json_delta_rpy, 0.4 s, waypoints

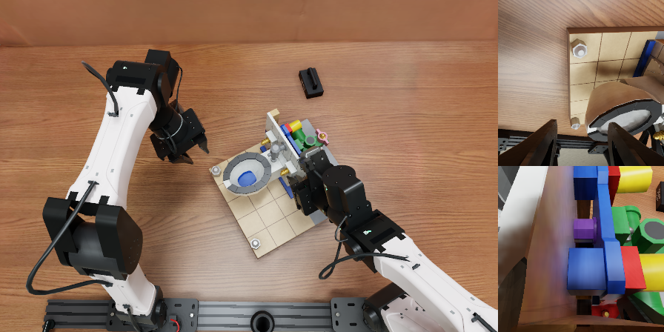R 293 -85 132, 69 38 -62, 48 -88 0, 56. L 320 142 189, -12 -36 -93, 50 -83 25, 40. Camera 25 33 888, 36 0 -93, 0 -100 0

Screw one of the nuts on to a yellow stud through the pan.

{"right": {"grip": 0.54}, "left": {"position": {"x": 0.0, "y": 14.9, "z": -37.5}, "rotation": {"roll": -5.3, "pitch": 12.6, "yaw": 18.6}, "grip": 0.46}}
